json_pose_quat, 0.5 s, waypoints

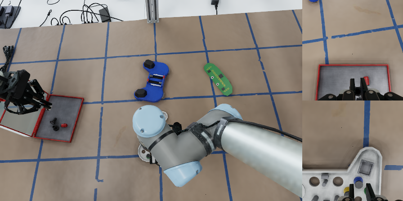R 329 17 60, 0 0 -100, -100 -1 0, 21. L 482 394 153, -6 -43 -90, -99 16 -1, 12. Camera 171 -12 823, 42 4 -91, -3 -100 -6
{"right": {"position": [0.329, 0.017, 0.060], "rotation": [0.000, 0.711, -0.703, 0.000], "gripper": 0.021}, "left": {"position": [0.482, 0.394, 0.153], "rotation": [0.165, 0.633, -0.742, 0.147], "gripper": 0.012}}

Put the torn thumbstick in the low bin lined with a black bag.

{"right": {"position": [0.329, 0.016, 0.060], "rotation": [0.000, 0.710, -0.705, 0.000]}, "left": {"position": [0.471, 0.421, 0.251], "rotation": [0.147, 0.636, -0.745, 0.136], "gripper": 0.000}}
